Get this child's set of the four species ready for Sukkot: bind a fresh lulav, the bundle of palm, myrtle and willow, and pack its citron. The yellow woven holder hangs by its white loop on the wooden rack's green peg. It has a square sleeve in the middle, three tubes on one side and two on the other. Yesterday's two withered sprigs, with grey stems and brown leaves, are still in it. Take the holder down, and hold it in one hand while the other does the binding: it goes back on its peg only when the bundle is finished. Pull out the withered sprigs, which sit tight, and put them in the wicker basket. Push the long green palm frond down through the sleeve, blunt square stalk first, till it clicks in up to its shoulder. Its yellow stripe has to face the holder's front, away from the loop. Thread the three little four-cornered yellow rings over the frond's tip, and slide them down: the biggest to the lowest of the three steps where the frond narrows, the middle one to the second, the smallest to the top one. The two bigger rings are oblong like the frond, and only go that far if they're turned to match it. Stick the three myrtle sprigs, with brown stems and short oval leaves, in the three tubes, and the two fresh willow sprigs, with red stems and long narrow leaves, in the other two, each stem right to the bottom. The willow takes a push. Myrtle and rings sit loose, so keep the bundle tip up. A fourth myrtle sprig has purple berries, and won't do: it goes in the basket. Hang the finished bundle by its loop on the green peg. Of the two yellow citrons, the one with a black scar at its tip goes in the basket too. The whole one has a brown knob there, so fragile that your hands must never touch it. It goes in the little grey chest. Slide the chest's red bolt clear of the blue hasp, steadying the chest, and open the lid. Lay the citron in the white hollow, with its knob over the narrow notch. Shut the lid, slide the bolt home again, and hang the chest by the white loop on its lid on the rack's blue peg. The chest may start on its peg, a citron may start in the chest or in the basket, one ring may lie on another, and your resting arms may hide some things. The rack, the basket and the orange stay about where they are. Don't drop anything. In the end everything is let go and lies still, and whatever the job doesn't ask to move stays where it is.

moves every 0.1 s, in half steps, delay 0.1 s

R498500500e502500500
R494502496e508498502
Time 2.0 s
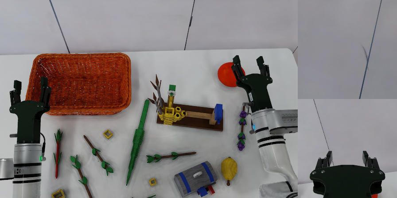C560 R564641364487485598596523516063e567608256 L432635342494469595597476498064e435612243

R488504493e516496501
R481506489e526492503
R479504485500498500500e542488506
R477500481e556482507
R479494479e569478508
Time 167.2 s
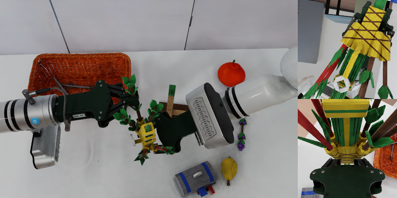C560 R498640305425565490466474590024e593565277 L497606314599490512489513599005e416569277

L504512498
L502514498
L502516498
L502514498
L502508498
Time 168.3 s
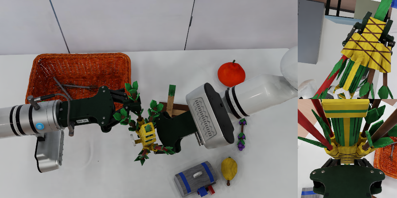C560 R498640305425565490466474590024e593565277 L498609313599490512489513598007e417573276

hold
hold
hold
L478502497
L458504494
L438508495
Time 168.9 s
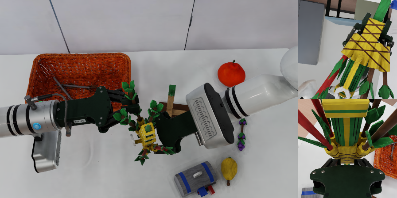C560 R498640305425565490466474590024e593565277 L495610313599491512489513599013e416572275

L432508494
L432516500503498512500
L434524506503498524500
L454512510505496520500
L463512514505496522500
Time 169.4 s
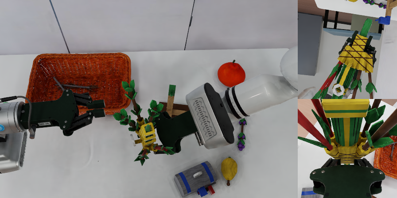C560 R498640305425565490466474590024e593565277 L481613312599499513488511599013e411573272

L459518514506496528500
R502506502498510500490 L449518523508496534500
R504510506496520500490 L451518521506496534500
R511518509494530498490 L459514518507496526500
R513520513494536498490 L467510514505498520500
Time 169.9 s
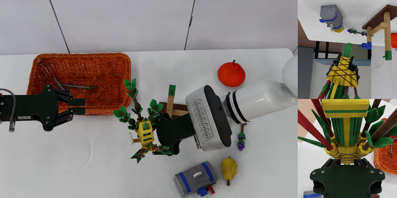C560 R497642306424565496475477594024e595564276 L469619316596525517482502598013e407559273

R513520511494538498490 L484506507503498512500
R515520513494538498490 L496500504
R513518515496538498490
R513516515496540498490
R509512514498538500490
